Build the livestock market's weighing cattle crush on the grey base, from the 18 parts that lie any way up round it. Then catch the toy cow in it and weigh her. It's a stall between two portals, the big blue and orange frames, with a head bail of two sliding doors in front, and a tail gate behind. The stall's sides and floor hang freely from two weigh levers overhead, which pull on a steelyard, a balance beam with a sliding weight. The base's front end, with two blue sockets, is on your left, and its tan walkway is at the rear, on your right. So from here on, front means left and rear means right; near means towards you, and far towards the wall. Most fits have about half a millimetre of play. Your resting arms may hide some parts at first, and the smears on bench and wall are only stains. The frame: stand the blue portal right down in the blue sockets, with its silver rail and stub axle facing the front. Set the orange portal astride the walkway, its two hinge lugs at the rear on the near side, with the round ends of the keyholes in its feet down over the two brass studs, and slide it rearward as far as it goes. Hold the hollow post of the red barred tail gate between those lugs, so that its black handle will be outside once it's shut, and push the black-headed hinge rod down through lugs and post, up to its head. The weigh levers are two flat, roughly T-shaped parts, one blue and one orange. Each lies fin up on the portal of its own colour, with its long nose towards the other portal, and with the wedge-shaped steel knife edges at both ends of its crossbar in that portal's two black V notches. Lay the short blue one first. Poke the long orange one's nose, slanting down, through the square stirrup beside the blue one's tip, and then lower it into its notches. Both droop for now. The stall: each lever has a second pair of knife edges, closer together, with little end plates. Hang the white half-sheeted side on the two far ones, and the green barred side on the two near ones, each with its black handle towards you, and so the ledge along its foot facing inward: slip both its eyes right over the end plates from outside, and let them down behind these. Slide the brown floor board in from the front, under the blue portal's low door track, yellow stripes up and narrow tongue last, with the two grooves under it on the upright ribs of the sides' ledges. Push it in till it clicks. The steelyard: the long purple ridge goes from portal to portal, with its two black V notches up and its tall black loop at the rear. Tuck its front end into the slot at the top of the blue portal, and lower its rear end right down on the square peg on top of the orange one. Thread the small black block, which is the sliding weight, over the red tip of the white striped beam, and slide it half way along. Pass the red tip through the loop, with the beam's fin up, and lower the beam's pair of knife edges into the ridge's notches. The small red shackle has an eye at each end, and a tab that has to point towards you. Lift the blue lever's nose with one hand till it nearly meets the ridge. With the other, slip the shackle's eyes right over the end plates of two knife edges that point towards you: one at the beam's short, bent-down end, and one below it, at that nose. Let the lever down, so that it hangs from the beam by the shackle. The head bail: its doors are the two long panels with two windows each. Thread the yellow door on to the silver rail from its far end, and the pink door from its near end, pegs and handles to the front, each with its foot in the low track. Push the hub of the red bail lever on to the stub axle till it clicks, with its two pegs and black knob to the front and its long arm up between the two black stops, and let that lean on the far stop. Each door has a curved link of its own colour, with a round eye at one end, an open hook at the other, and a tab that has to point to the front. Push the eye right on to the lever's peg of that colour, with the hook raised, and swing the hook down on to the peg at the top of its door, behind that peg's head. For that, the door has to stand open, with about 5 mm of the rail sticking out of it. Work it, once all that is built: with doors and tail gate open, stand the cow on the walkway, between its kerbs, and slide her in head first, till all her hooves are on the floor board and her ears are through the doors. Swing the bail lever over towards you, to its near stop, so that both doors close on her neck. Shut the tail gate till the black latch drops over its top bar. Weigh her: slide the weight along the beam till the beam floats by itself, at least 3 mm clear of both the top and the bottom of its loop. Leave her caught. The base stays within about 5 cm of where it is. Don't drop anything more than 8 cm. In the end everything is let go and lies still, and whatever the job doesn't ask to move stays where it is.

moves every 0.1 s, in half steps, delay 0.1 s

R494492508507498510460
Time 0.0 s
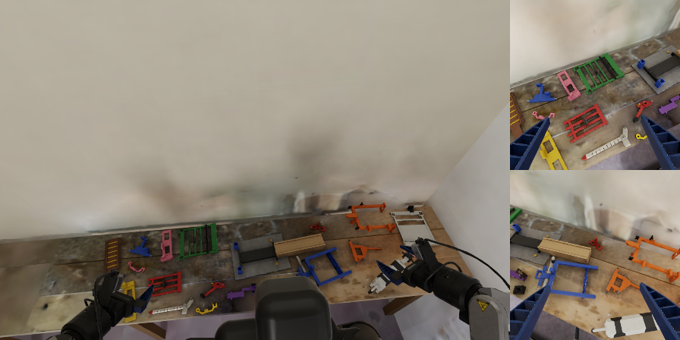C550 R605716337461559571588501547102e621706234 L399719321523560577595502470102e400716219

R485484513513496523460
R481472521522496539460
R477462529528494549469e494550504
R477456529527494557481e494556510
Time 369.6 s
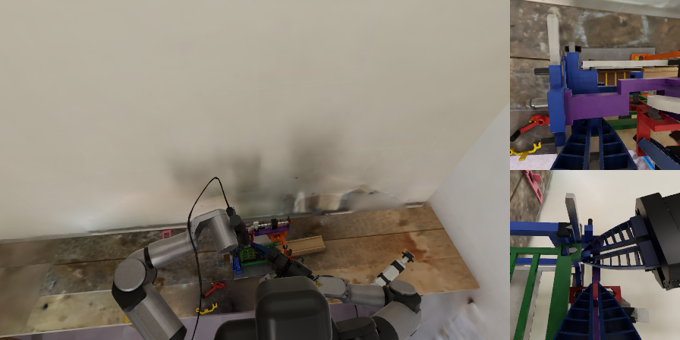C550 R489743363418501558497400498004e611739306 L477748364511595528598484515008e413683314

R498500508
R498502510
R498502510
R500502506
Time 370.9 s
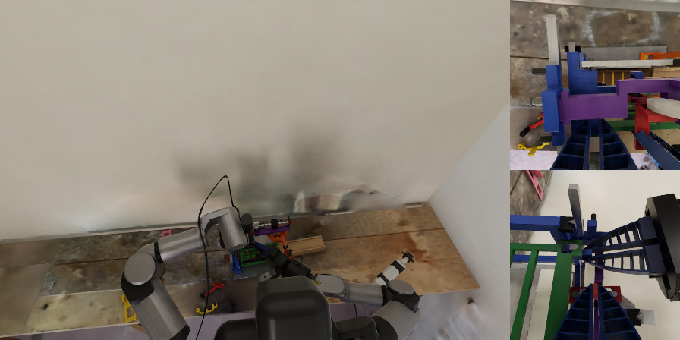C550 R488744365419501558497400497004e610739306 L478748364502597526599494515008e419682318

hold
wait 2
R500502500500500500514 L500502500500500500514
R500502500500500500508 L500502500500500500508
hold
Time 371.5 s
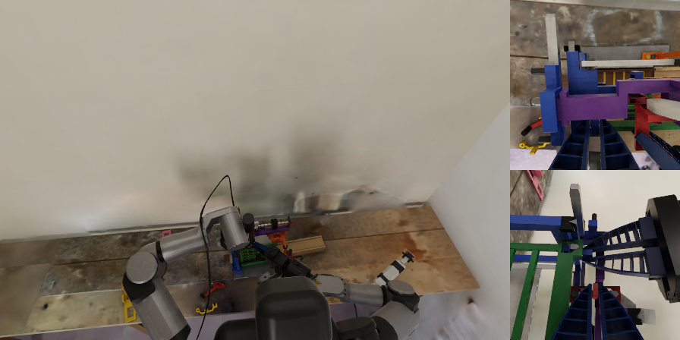C550 R489744365419501559497400497010e610740306 L478749364500597525599496515014e420682318

hold
hold
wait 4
R508500492 L500488498
R519498487 L500476496
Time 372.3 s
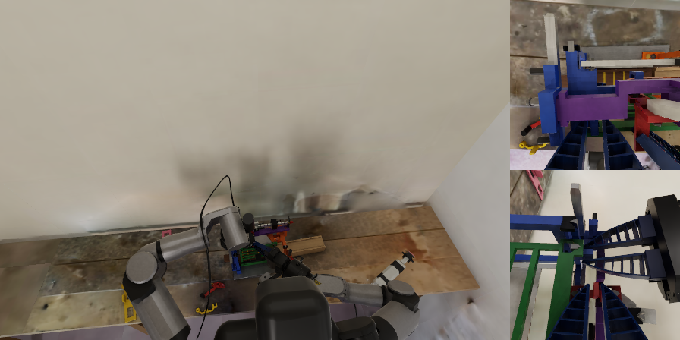C550 R489745365419501559497400497012e611739305 L478749363501597525599495515016e420682318

R529498477 L498464492
R535498474 L496456492
R523500483 L498472496
R506500494 L498490502
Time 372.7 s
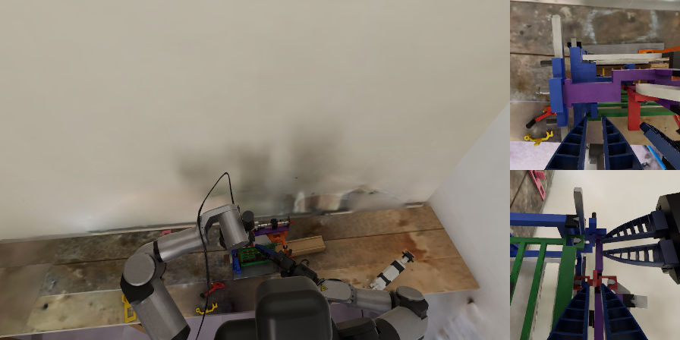C550 R494744361419501559497400497012e615738300 L478742362501597525599495515016e420679317

hold
hold
R506496500494494506500 L483490487498506506534
R510492502485490511500 L469478472498512510534
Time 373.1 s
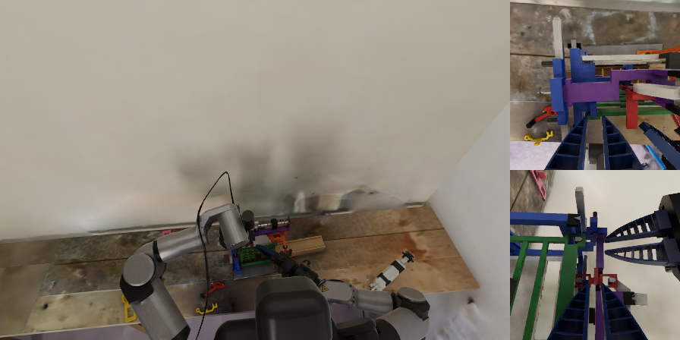C550 R494744360418501557498400498012e616737299 L477741361500597525599496514022e419679316

R530490507479488513500 L446480459493524516520
R540486502475484517500 L423488448489534521500
R550486501475486513500 L402512451487534521500
R554486499473490513500 L392532455487536521500
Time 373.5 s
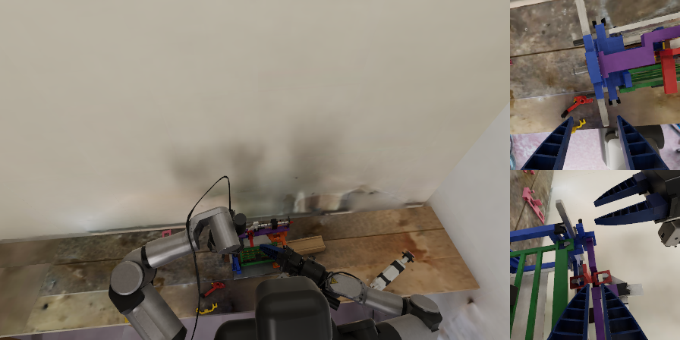C550 R499741359412500547509402516012e620735292 L465738352492598520599509493049e413677311

R560486497471490513500 L386548458485532521500
R568490497469490512500 L388552464485530519500e447510445
R584488498465492512500 L387556468483528517500e451510443
R594488499461494510500 L387554470483526515500
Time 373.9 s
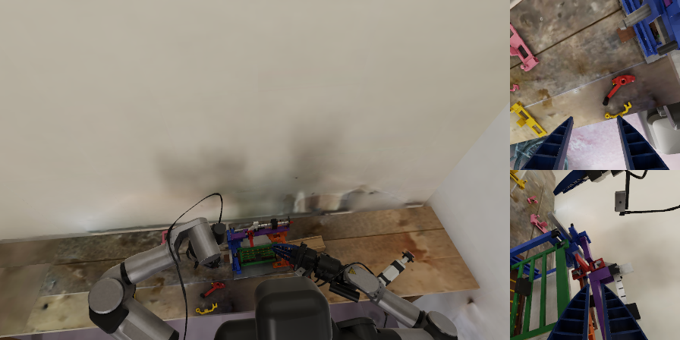C550 R511738357408500538516409539012e625732281 L442747345482598513592521466049e401680300

R604486499460498508500 L387556472483526515500
R610484498458498508500e521444449 L387558472483524515500
R612484496456502508500e516440451 L387556472483524513500
R614480500456508506500 L387554474481524513500
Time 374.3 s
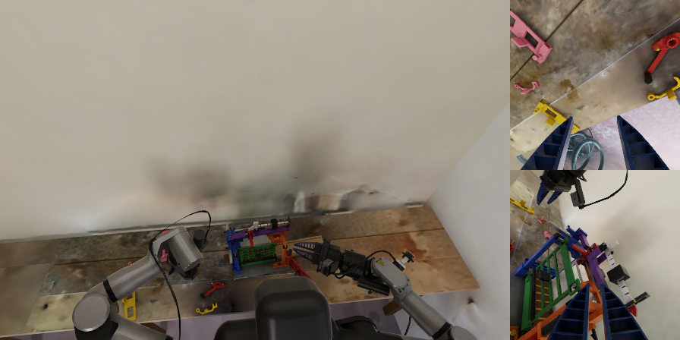C550 R532734355406504534521428566012e629722271 L419758340474596507579526445049e394683290

R604482499456512502500 L385552474479524513500
R596482501458514502500 L383552476479524511500
R588484500458518504500 L381550476479524511500
R584486502456524502500 L381546474477526513500
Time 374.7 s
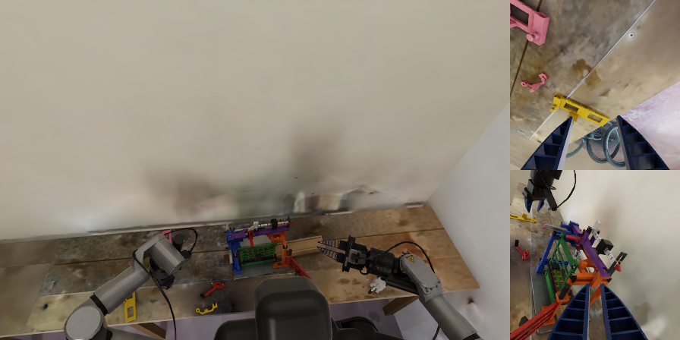C550 R553730354409512539530455584012e631708262 L395768336466594500563523426049e390686282

R570494504456528502500 L381546474475528513500
R560502505456532504500e490462457 L381548474473528513500
R540516504462534504500e488470459 L389548474471528513500
R524522505468534502500 L399550475469530510500
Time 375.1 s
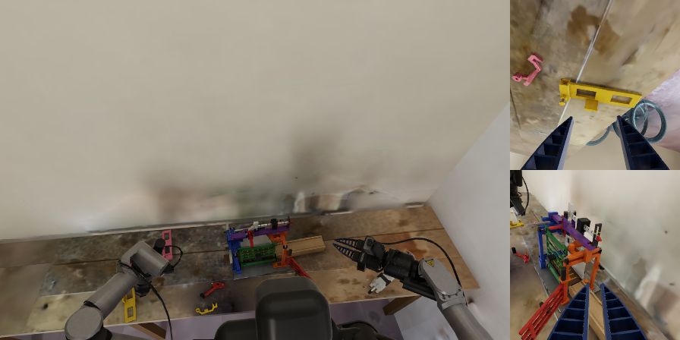C550 R567729356418524552550485585012e630699254 L371778332456590492542513410049e388689280

R506526500476524503500 L427544480482518507500
R500524500484518501500 L449538483492504504500
R498514500490510501500 L474522491
R498504498 L490508494
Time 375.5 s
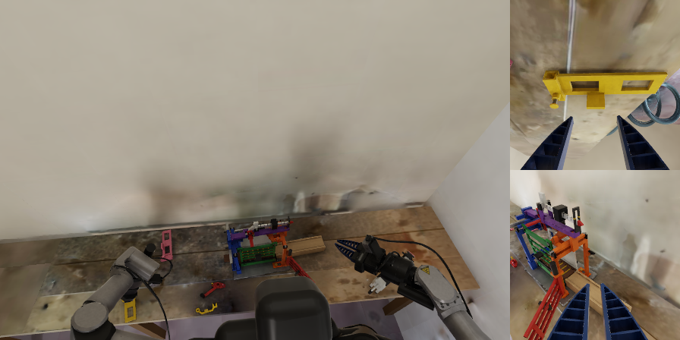C550 R569734357428531561564500576012e628694249 L357786329452587488531504405049e388692282

hold
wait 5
L490516499
L482532497
L478538493500500498500
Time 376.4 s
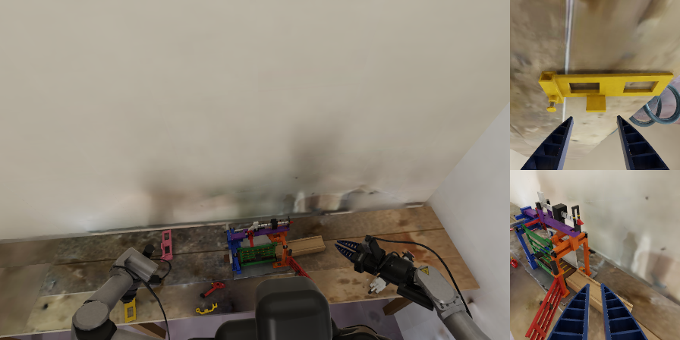C550 R569734356428532561565500576012e628693249 L355788329452587488531504405049e388693282

L478538493
L484528491
L490520494
L494510498
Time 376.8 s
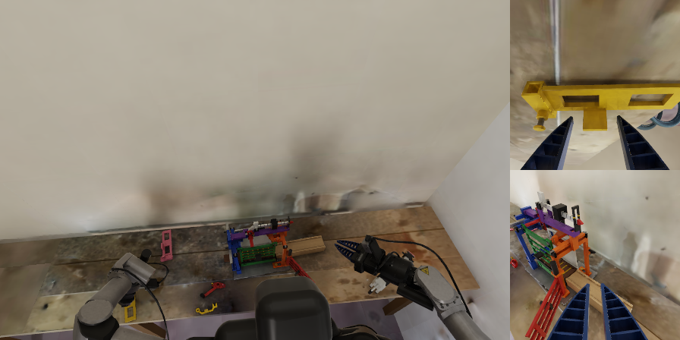C550 R569734356428532561565500576012e628693249 L352795328453587488531504405049e388695284

hold
hold
hold
L500500500500500500460
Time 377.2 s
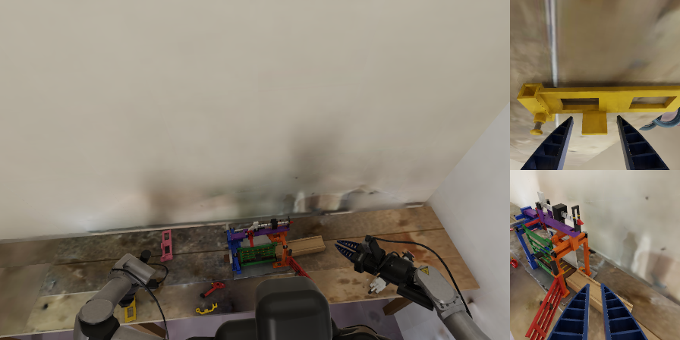C550 R569734356428532561565500576012e628693249 L351796327453587488531504405049e388696284

L500500500500500500460
L500500500500500500466
L500500500500500500475
L500500500500500500475
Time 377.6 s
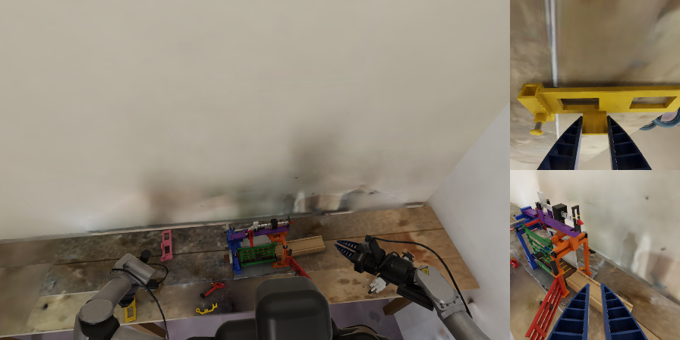C550 R569734356428532561565500576012e628693249 L351796327453587488531504405026e388695284

L500500500500500500475
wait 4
L500480500
L500462500
L521446519504500500490
L540438536506502500490
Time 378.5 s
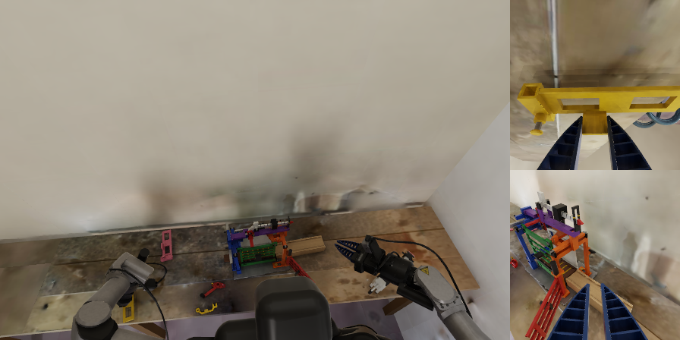C550 R569734356428532561565500576012e628693249 L352791327452587487531503405026e388694282

L565446567526518501490
L578456588542530502490
L594466591542534498490
L597468593538534496490
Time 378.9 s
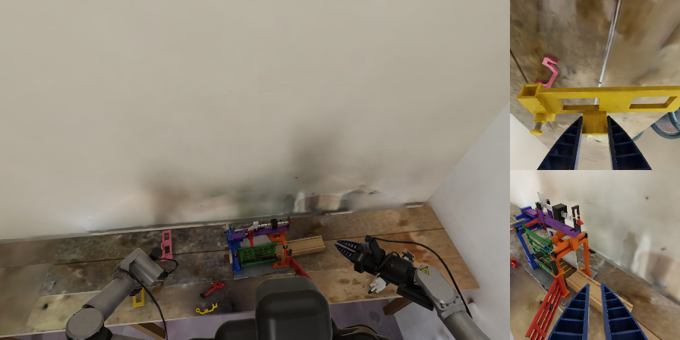C550 R569734356428532561565500576012e628693249 L365781341451586512518523404026e387690278

L599472593536536492490
L599474593535534490490
L600478591533534488490
L603480595531536486490
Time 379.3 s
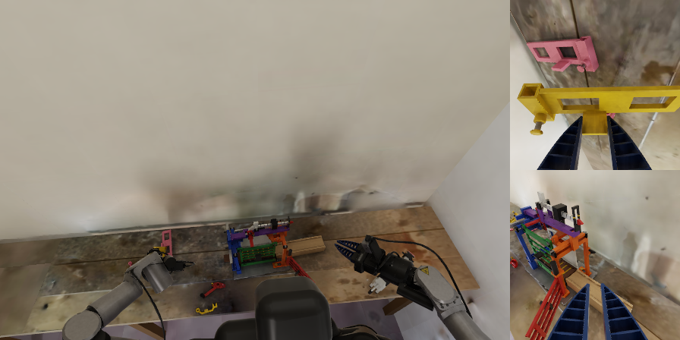C550 R569734356428532561565500576012e628693249 L385776361463581545496547412026e387689277

L600484591531536484490
L600484589531536482490
L598486587529536479490
L600486589531538480490
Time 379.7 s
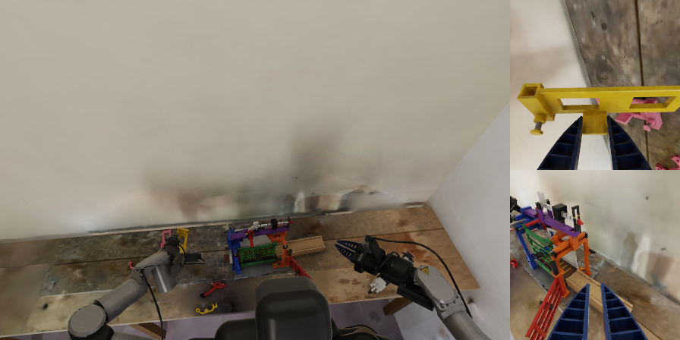C550 R569734356428532561565500576012e628693249 L407772381489571570482568429026e388691281

L592490583531538480490
L586494574529540477490
L567496559523534479490
L552498545519526483490
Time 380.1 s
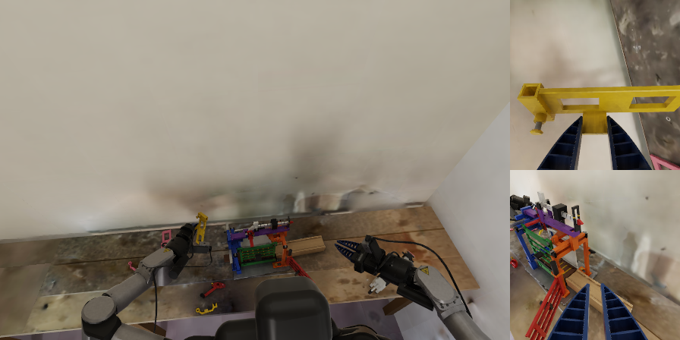C550 R569734356428532561565500576012e628693249 L427769398522552582477585453026e389700287

L542496536517522485490
L538498532515520485490
L536494532517522483490
L539494530519524481490
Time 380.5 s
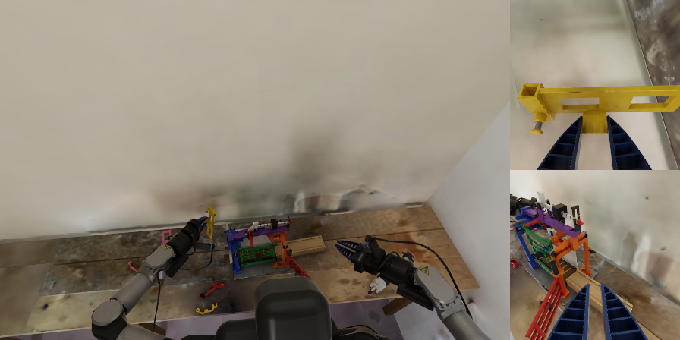C550 R569734356428532561565500576012e628693249 L437768406543538582479592468026e391717290

L535494526519524479490
L537492524521526479490
L533488516521526479490
L534484510519524479490
